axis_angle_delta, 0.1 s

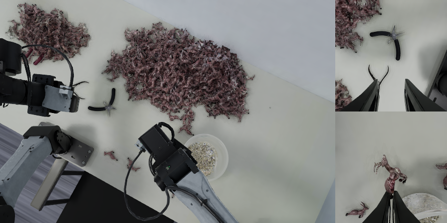R 124 -19 59, 2 7 -100, 98 -18 0, 7. L 139 316 135, 24 -28 -93, -94 -32 -14, 36. Camera 152 6 753, 13 6 -99, 45 -89 0

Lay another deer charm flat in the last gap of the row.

right position: -3.6 -0.5 -0.1; rotation: 0.17 0.08 0.98 9.0; gripper: 0.1
left position: 0.0 0.0 0.0; gripper: 3.7
